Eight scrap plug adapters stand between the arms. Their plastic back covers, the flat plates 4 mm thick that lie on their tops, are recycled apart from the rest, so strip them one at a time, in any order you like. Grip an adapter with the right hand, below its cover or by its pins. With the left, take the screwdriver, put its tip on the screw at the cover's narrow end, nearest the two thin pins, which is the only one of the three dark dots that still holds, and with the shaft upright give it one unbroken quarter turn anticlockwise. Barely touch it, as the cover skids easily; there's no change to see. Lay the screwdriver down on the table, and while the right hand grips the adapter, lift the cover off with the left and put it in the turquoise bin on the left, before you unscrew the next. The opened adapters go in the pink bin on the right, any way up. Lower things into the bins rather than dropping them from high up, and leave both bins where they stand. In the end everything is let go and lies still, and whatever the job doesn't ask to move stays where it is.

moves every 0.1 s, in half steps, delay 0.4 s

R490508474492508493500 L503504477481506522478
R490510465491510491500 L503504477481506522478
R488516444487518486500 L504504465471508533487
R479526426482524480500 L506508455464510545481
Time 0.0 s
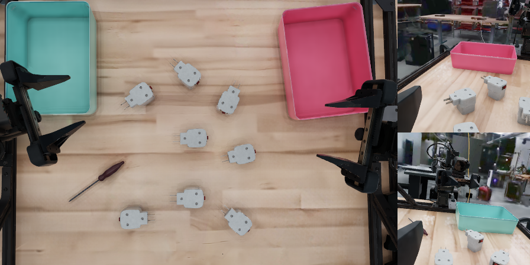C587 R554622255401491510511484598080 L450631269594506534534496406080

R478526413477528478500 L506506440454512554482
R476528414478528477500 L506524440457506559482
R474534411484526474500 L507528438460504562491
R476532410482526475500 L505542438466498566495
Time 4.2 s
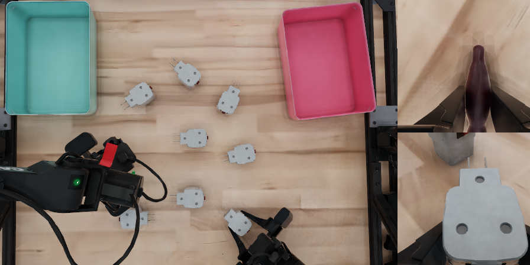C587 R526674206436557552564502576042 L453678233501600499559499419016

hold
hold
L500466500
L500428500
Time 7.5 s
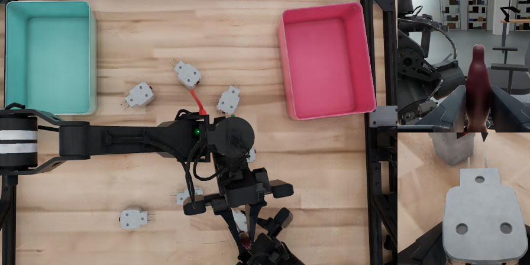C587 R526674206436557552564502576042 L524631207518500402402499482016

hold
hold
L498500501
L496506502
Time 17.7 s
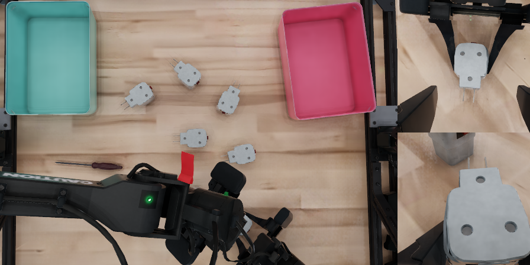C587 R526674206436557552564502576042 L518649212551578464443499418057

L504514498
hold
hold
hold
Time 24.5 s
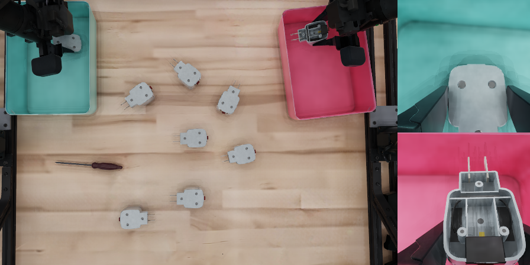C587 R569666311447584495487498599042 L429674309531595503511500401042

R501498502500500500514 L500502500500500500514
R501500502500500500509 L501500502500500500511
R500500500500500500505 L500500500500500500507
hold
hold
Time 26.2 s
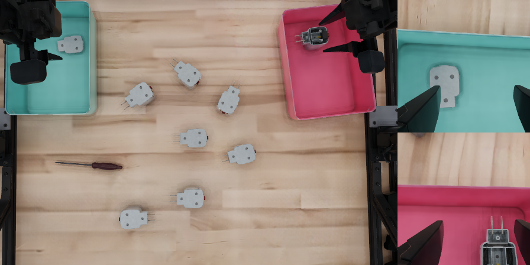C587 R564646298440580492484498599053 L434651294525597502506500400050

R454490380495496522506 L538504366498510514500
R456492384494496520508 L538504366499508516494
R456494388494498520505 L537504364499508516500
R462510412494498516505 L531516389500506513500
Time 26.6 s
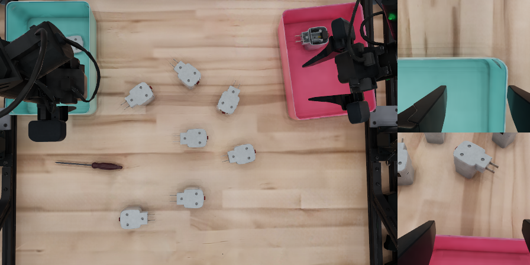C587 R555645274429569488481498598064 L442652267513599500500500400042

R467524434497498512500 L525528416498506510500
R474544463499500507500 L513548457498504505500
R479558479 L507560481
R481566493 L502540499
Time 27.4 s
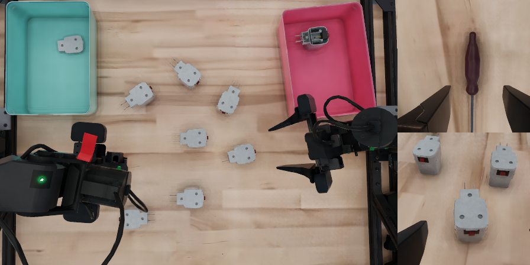C587 R541655246419556483479499598073 L451663236501600499492499400036

hold
hold
hold
R486506493501498502500 L500524500
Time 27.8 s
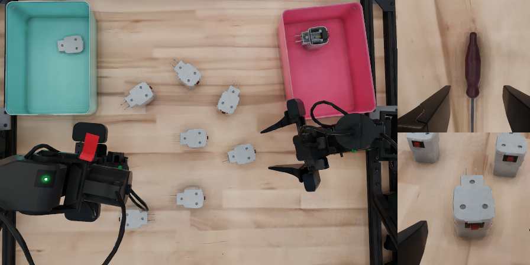C587 R540660246419556483479499598073 L450663236500600499492499400036

R470510487 L499548498
R463510482498498501500 L497558499
R462512480497498499500 L499552498501498502500
R468516482499498498506 L500540500
R471516485502498499506 L500530500
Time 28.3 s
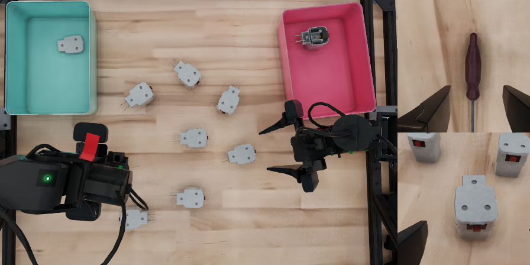C587 R538661245419556482478499598073 L450666236500600499492499400036

R479518492 L498522501
R484522494 L498518501
R488524497 L500508500
R493526499
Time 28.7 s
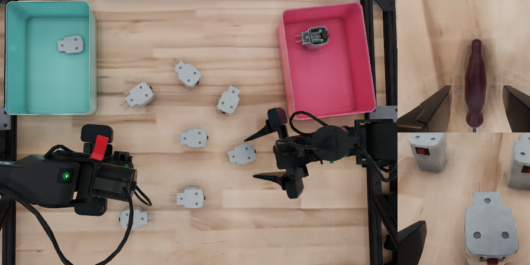C587 R532664241420556481477500597077 L450675236499600499493499400036

R496524500
R500526500
R503524501
R505524502
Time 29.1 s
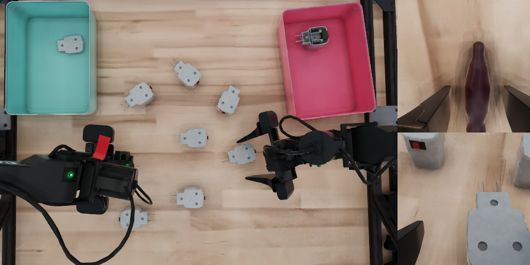C587 R528669240420557481477499597079 L449678236499600499493499400036

R503514501500498500494 L500500500500500500494
R500504500500498500494 L500500500502500499494
R500500500500500500488 L500500500500500500488
R500500500500500500488 L500502500500502500488
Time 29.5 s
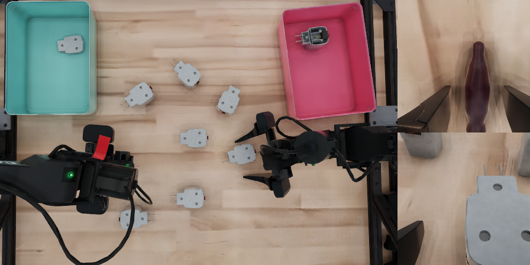C587 R529674241420557481477499597079 L449678236499600499493499400036

R500500500500500500488 L499500498500500500488
R500500500500500500488 L497500499500500500488
R501500502500500500488 L500500500499500498489
R500500500500500500488 L500502500500500500491
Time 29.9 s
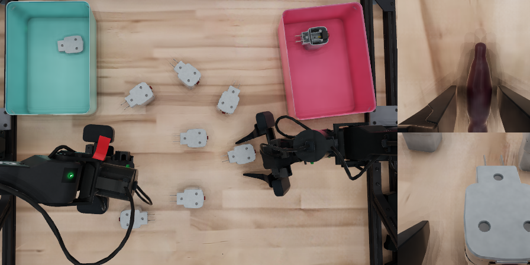C587 R529675241420557481476499597065 L450678237500600500493500400023

R500500500500500500488 L500500500500500500494
R502500499498500501488 L500500500500500500494
R500500500500500500488 L500500500500500500504
R500502500500500500488
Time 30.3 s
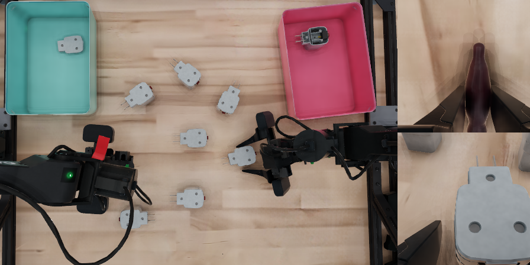C587 R529675241420557481477499597051 L450678237500600500493500400017

R497500499500500500494
R500502500500500500494
R500500500500500500494
R502500499500500500504
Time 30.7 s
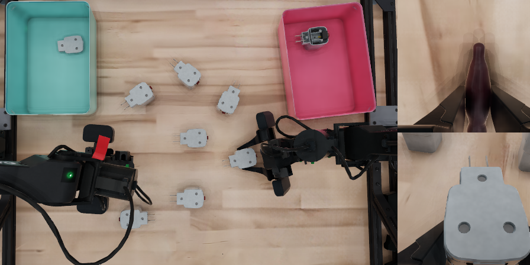C587 R529675241420556481476499597042 L450678237500600500493500400017

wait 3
L498464501
L500430500
L513410500498504490500
L528410503495506480500
L561410503490514458500
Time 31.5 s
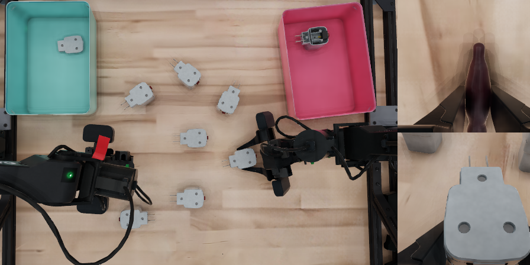C587 R529675241420556481476499597042 L450676236500600500493500400017

L583410504487520442500
L596408502484522432500
L597408502484522431500
L598410503484524432500
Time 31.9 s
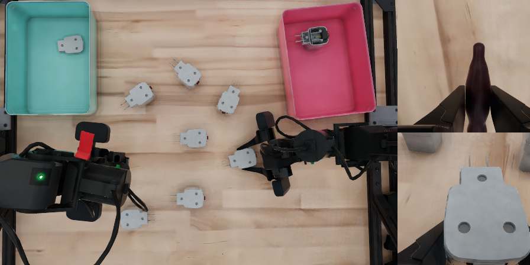C587 R529675241420556481476499597042 L455659237512599496488497401017

L597412504484524432500
L600422503482526436500
L604432501478526437500
L608448501474530444500
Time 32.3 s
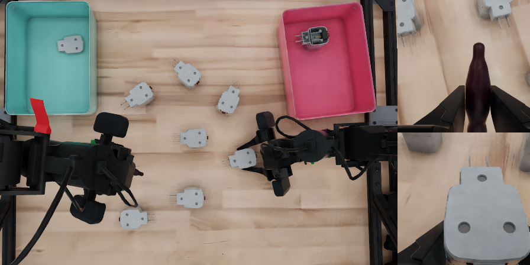C587 R529675241420556481476499597042 L473644237549585481473495404017

L612460504471532447500
L614468505470536450500
L616472504471536452500
L600486503475532459500
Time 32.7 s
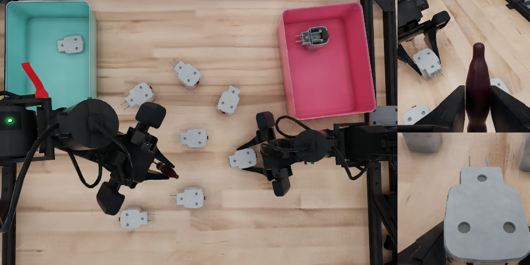C587 R529675241420556481476499597042 L494631237575553460455496411017

L584496501477526464500
L549520502486514480500
L520538500494506492500
L504538500
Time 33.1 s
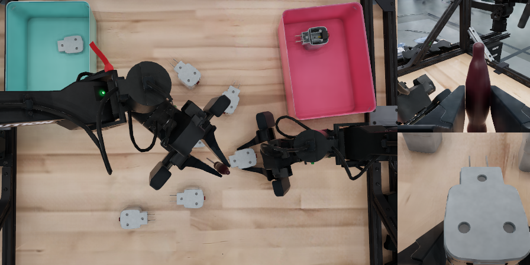C587 R529675241420556481476499597042 L519626238573511433432498426017

L503530501
L501512502
hold
hold
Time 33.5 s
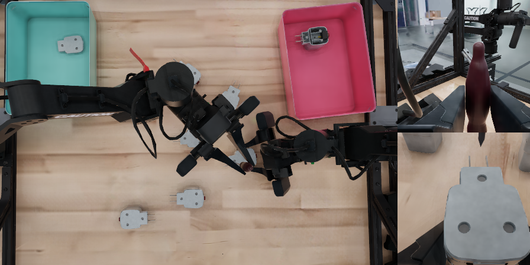C587 R529675241420556481476499597042 L526632238569501428428499431017

hold
L500496500
hold
hold
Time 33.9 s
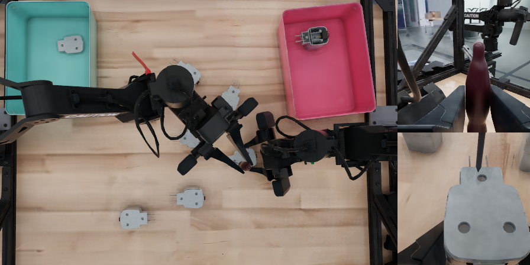C587 R529675241420556481476499597042 L526635238569500427427499431017

hold
hold
L497504503
L496506506
L498512505
L499514503
L500510500
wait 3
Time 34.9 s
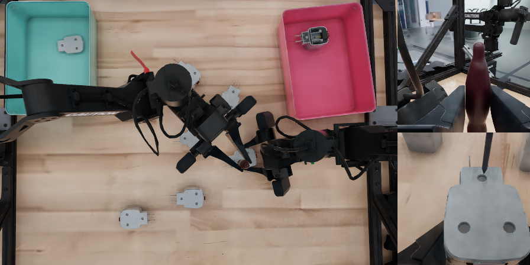C587 R529675241420556481476499597042 L525636239569500428428500431017

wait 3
L500500500500488500500
L501498502500478500500
L503500501498468501500
L503500501498464501500
L501500502497460499500
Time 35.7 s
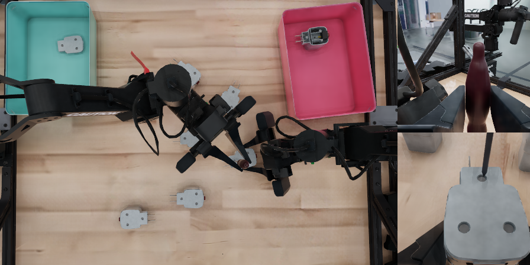C587 R529675241420556481476499597042 L525636239570500428428500430017

L502498504499458498500
L502500505498456501500
L501500506498454501500
L500500504497450499500
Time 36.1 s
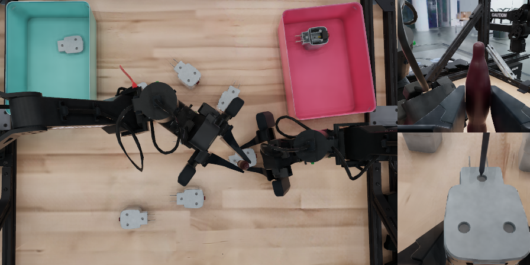C587 R529675241420556481476499597042 L526636239585500448448500415017

L499500507497448499500
L500500504496448502500
L499500507496448502500
L499500507497446499500
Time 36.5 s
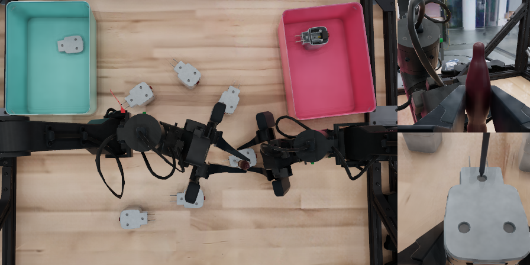C587 R529675241420556481476499597042 L526636240596500473473500404017

L499500507497446499500
L499498507497448499500
L498500505496448502500
L495500504496450502500
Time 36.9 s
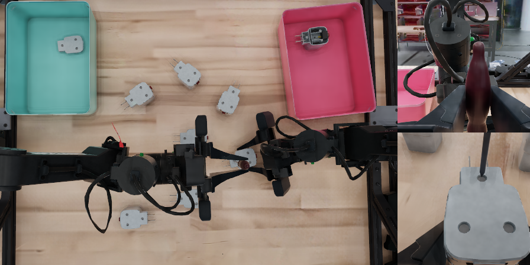C587 R529675241420556481476499597042 L526636240600500509509499400017

L495500504498450501500
L497500503498454501500
L499498503498456501500
L497500503498460501500
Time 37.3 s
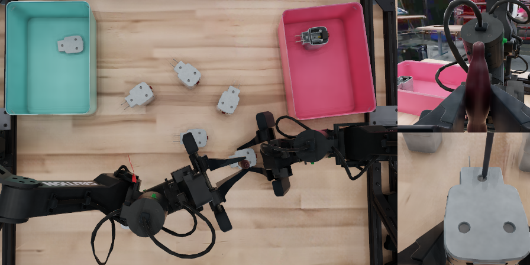C587 R529675241420556481476499597042 L526636241590500544544499410017

L497502503498462501500
L496500502498466501500
L498500501500470500500
L498500501500484500500
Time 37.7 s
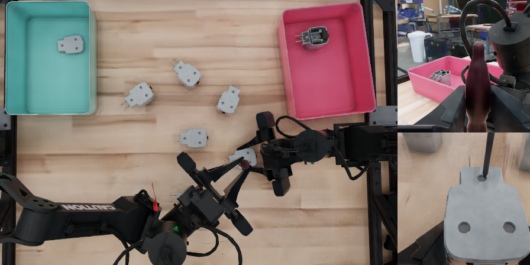C587 R529675241420556481476499597042 L525636242569500572572499431017

hold
hold
hold
hold
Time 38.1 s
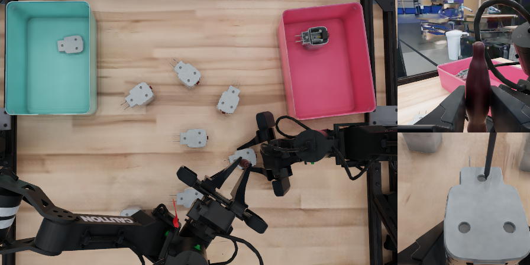C587 R529675241420556481476499597042 L525636242555500584584499445017

L498474501
L496446502
L476446500493510508500
L457460498485520516500
L427490494478536528500
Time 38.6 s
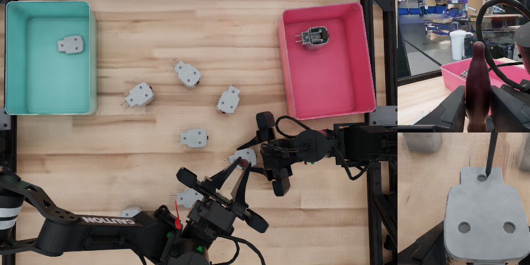C587 R529675241420556481476499597042 L525636242554500584584500446017

L408506491472546535500
L398512489467550539500
L398514487467550539500
L398520489471546542500
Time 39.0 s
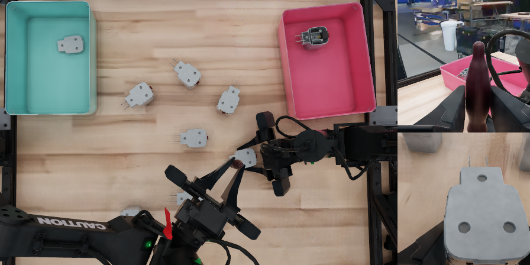C587 R529675241420556481476499597042 L519628242561511578579502438017

L399530491473544547500
L404546491478540552500
L406556492482538557500
L408568491487534559500
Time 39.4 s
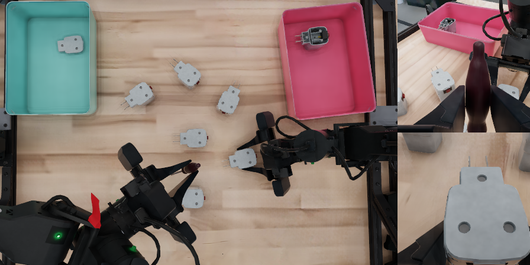C587 R529675241420556481476499597042 L498630240575545549553504415017

L409574493491532561500
L411578492492530563500
L412578494490530564500
L416576494491530561500
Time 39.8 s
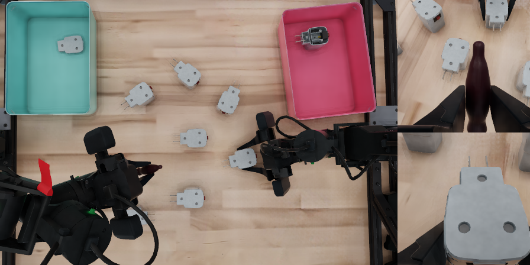C587 R529675241420556481476499597042 L476641238557580518524504403017

L418578494492528559500
L446578496493518538500
L471578498497510521500
L491568500499504507500
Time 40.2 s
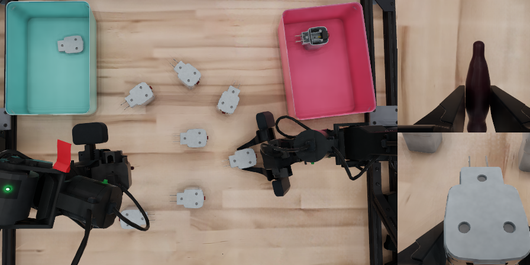C587 R529675241420556481476499597042 L460654237524597505505504400017

L499558498
L502540499
L502526499
L503510501
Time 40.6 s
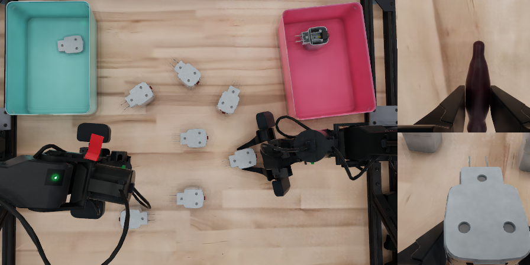C587 R529675241420556481476499597042 L450670237500600500493500400017

hold
hold
hold
hold
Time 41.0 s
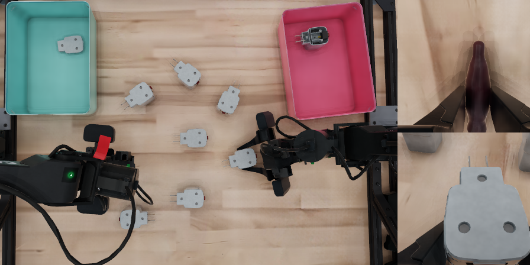C587 R529675241420556481476499597042 L450677237500600500492500400017

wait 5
L500500500500500500518
L500500500500500500518
L500500500500500500513
hold
hold
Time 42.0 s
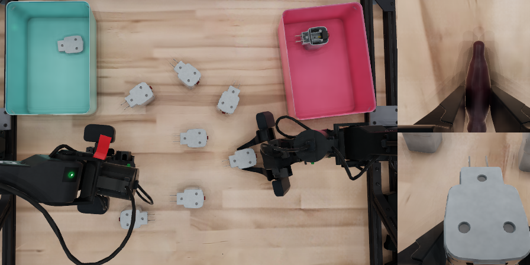C587 R529675241420556481476499597042 L450678237500600499492499400018

hold
hold
L500462500
L500426500
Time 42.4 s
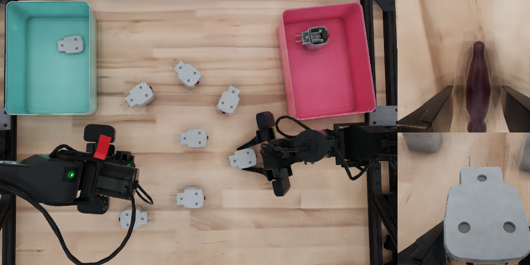C587 R529675241420556481476499597042 L450677237500600499492499400033

L504410500
L504416500501498497500
L544432500502494486500
L576446503501490478500
L605462505502486471509
L621472504502484466509
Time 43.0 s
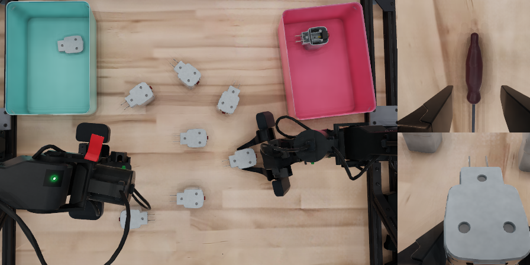C587 R529675241420556481476499597042 L451664237500600499492499400033

L629476503503482463510
L630474505502482462506
L628472505503484463508
L626474506503484463505
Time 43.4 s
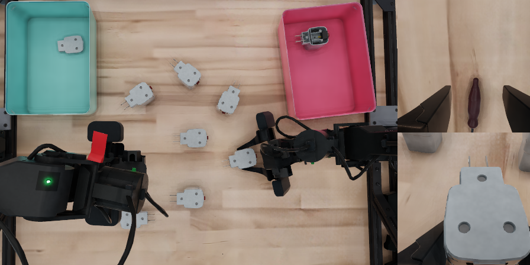C587 R529675241420556481476499597042 L470654237519598502501501400041

L625474504503482463508
L625474504503482463506
L608488506502486471506
L593500506502490475500
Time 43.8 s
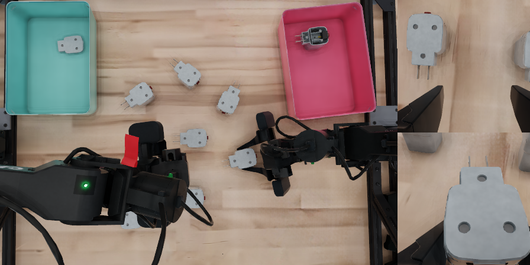C587 R529675241420556481476499597042 L492651238540592506511502401049

L566524505501494484500
L549538506500496491500
L534550507
L529554506
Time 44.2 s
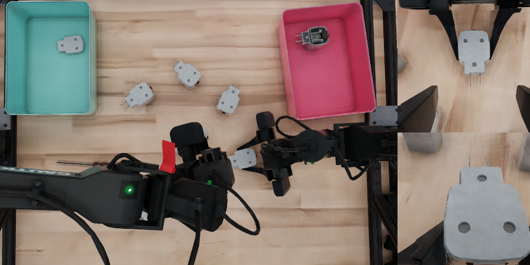C587 R529675241420556481476499597042 L518649238559579514523500403057

L517534503
L506510504
hold
hold
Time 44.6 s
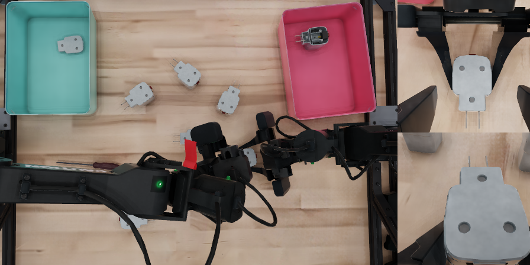C587 R529675241420556481476499597042 L525658240562577515525499403057

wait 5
L508514503
L518530505500504500500
L522532505
L518528505
L515520504
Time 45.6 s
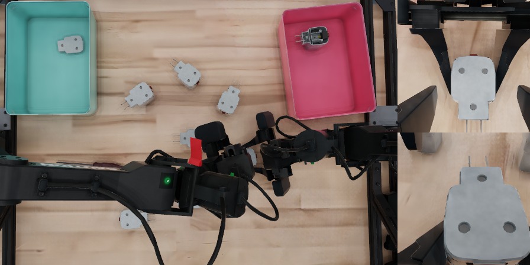C587 R529675241420556481476499597042 L526660240562577515525499403057

L513518500
L509510500500502500494
L503504501500502500494
L501500502500500500488
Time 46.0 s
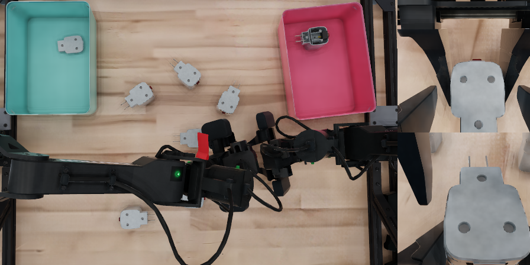C587 R529675241420556481476499597042 L530665241563577514523499403057

L500500500502500499488
L499500498500500500488
L500500500501500502488
L500500500500500500488
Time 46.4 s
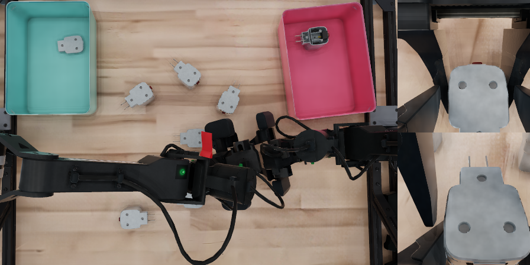C587 R529675241420556481476499597042 L531667242563577513522499403051

L500500500500500500488
L500502500500500500494
L502500499500500500494
L500502500500500500494
